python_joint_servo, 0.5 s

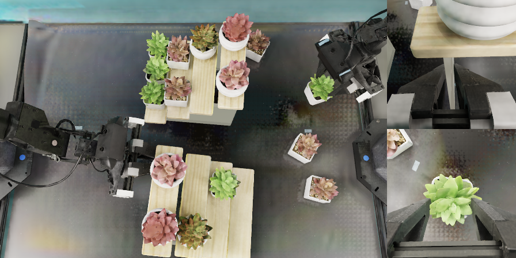R joints -56 -17 49 22 59 -95, 157 -286 114, -16 28 -95, 89 46 -1, 43. L joints -4 1 59 3 -38 -1, -30 64 122, -8 -92 -39, -100 9 0, 7. Camera -166 21 811, 29 -2 -96, 1 -100 2
right.servo_j([-0.980, -0.301, 0.853, 0.391, 1.024, -1.666])
right.gripper.move(0.043)
left.servo_j([-0.062, 0.009, 1.038, 0.055, -0.657, -0.022])
left.gripper.move(0.007)

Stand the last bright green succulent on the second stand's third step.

right.servo_j([-0.733, -0.416, 0.871, 0.367, 1.014, -1.341])
right.gripper.move(0.000)
left.gripper.move(0.000)
